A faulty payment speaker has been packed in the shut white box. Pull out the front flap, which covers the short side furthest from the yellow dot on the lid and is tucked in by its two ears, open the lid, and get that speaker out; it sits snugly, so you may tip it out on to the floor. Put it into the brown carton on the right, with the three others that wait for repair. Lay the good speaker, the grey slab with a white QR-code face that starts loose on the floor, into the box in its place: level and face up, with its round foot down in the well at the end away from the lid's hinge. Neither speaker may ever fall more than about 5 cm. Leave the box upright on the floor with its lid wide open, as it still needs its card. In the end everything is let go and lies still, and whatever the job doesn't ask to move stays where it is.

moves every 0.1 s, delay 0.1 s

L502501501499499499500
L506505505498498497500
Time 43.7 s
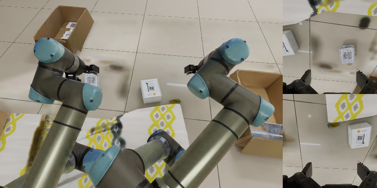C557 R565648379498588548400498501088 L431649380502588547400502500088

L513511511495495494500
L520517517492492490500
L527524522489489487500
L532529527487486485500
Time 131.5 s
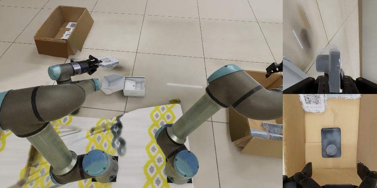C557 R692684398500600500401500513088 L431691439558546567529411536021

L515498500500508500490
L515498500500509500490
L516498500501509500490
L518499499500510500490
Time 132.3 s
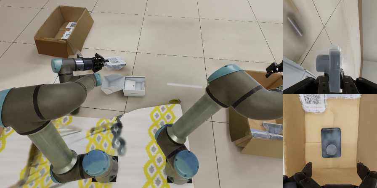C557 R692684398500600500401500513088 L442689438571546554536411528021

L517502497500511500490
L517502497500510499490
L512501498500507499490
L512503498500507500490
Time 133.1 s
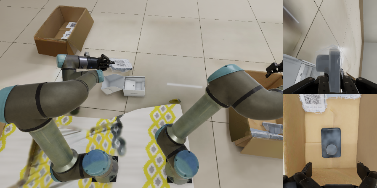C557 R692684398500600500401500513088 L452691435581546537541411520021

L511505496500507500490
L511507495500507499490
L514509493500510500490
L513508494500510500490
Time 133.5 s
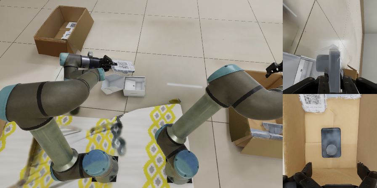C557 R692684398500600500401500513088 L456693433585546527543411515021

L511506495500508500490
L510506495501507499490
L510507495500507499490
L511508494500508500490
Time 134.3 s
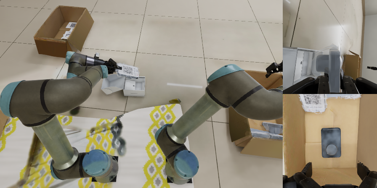C557 R692684398500600500401500513088 L463698429588545511545411506021

L506505497500504500490
L505504498500504500490
L506504498500504500490
L505504498500503500490
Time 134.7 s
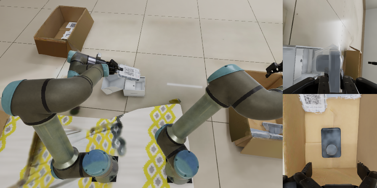C557 R692684398500600500401500513088 L465699427589546506545411503021

L505504498500503500490
L504504498
L504503499500503500490
L503503499
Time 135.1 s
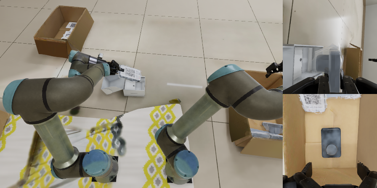C557 R692684398500600500401500513088 L467700427589546503546411502021

L503503499500503500490
L503503498
L503503499
L502502499500502500490
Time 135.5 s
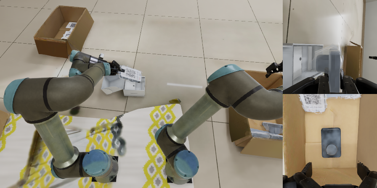C557 R692684398500600500401500513088 L468701426589546501546411500021

L502502499
L502503499
L503503499500501500490
L503503499500502500490
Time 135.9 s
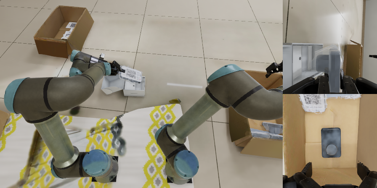C557 R692684398500600500401500513088 L468701426589546499546411499021

L503503499
L502503500499502500490
L502503499
L502502499500502500490
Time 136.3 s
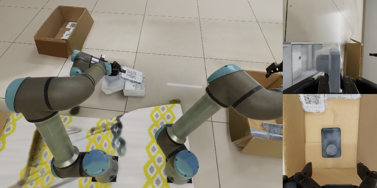C557 R692684398500600500401500513088 L469702425589546497545411499021

L502501499
L501501500
hold
hold
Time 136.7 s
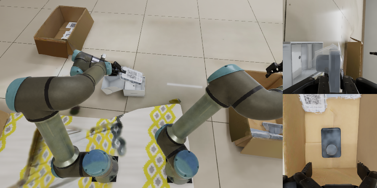C557 R692684398500600500401500513088 L470702425589546496545411498021

L500507501
L501513501
L501517500500500499490
L501517500
L501517500
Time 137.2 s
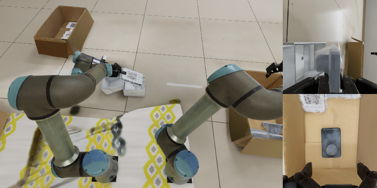C557 R692684398500600500401500513088 L470706425589545496545411498021

L500517500
L500517500499500499490
L501514500
L503513500
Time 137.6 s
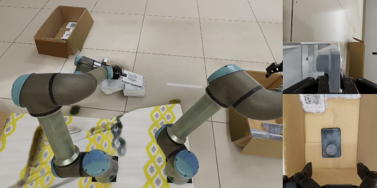C557 R692684398500600500401500513088 L470712425589545496544410498021

L505513500500500499490
L507516499
L507516499
L508515499500500499490
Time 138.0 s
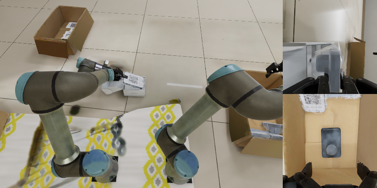C557 R692684398500600500401500513088 L472717425590544496544410498021

L507515500
L508516499
L505511499
L503505499500500499514
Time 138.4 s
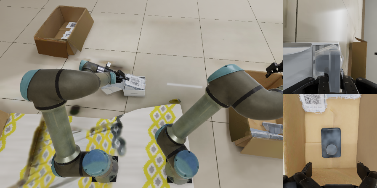C557 R692684398500600500401500513088 L474722425590543496543410498021

L500500500500500499509
L500500500500500499509
hold
hold
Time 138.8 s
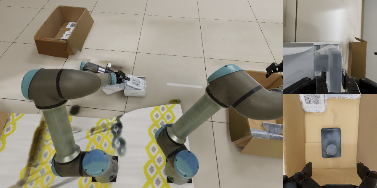C557 R692684398500600500401500513088 L475723425591542496542409498031

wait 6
L494498500
L489495501
L485493501
L487492501
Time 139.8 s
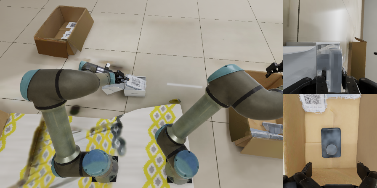C557 R692684398500600500401500513088 L472722425591542496542409498030

L488493501
L490493501
L490494501
L492495500
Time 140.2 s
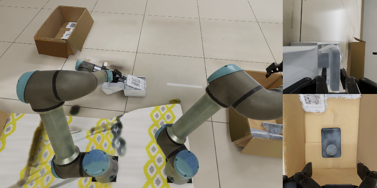C557 R692684398500600500401500513088 L468720425591542496542409498030

L496496500501500507483
L501495500501500515483
L504494500501500520484
L504494500501500520500
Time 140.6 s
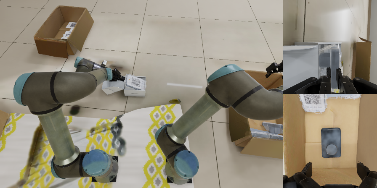C557 R692684398500600500401500513088 L467719425585552496552414498013

L503495499501500519500
L503495499501500520500
L503495499501500520500
L503494500501500520500
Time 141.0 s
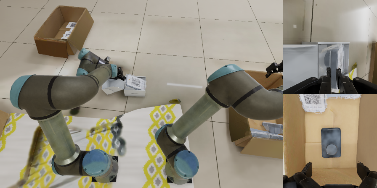C557 R692684398500600500401500513088 L468718425570572496571430497013

L503494501501500519500
L503493500501500519500
L503494500502501519500
L503493500502501520500
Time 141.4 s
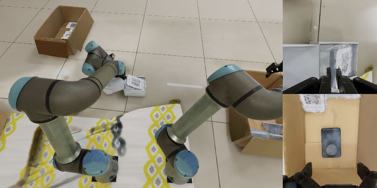C557 R692684398500600500401500513088 L469716425550586497586450497013

L502495501501500513500
L501496500500499505500
hold
hold
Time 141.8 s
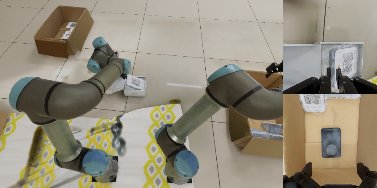C557 R692684398500600500401500513088 L469715425537593498593463496013

hold
hold
L503505500
L507510500
L509514500
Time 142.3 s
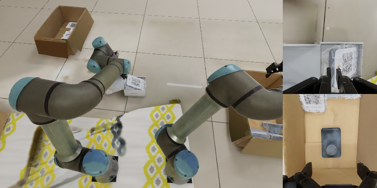C557 R692684398500600500401500513088 L469715425538593498592462496013

L509515499
L506511500
L500510500
L495509500
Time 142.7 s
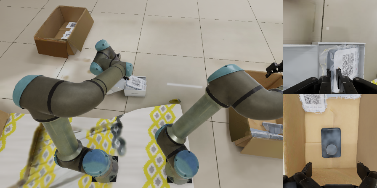C557 R692684398500600500401500513088 L472720425538593498592462496013

L493512500
L494513499
L496513499
L497513499
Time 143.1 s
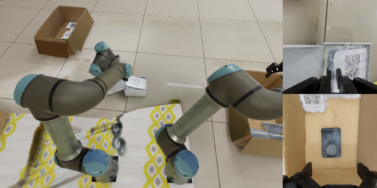C557 R692684398500600500401500513088 L470722425538593498592462496013

L497512500
L497512500
L498509500
L500507500
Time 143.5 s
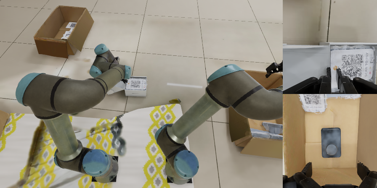C557 R692684398500600500401500513088 L469727425538593498593462496013

L499498500500501500540
L498491500500501500540
L497485500500500500538
L497483501500500500525
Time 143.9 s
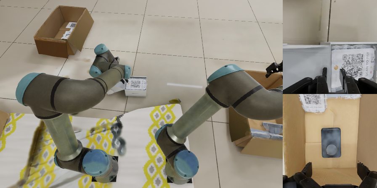C557 R692684398500600500401500513088 L469726425538593498593462495034

L497483501500500500512
L497483501
L498487500
L498486500
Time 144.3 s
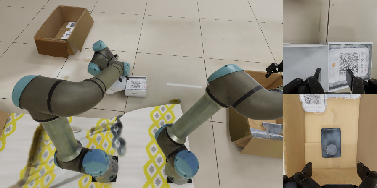C557 R692684398500600500401500513088 L468720425538593498593462496053

L497485500
L496482501
L496483501
L497483501
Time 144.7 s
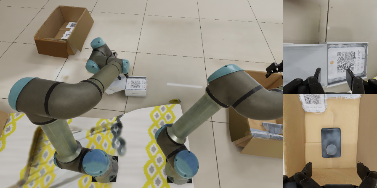C557 R692684398500600500401500513088 L467715425538593498593462496053

L497483500
L498487500
L499493500
L500498501
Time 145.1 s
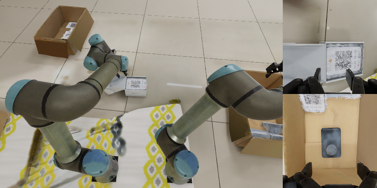C557 R692684398500600500401500513088 L466710425538593498593462496053

hold
hold
hold
hold
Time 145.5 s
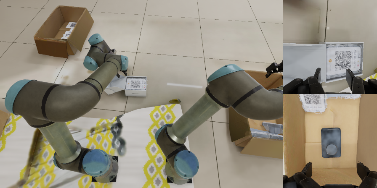C557 R692684398500600500401500513088 L466710425538593498593462495053

hold
hold
hold
hold
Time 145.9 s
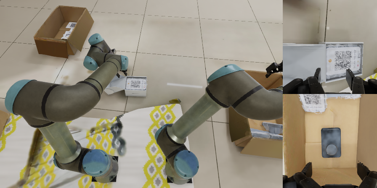C557 R692684398500600500401500513088 L466710425538593498592462495053

hold
hold
hold
hold
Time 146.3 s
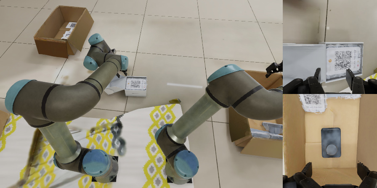C557 R692684398500600500401500513088 L466710425538593498592462495053

done
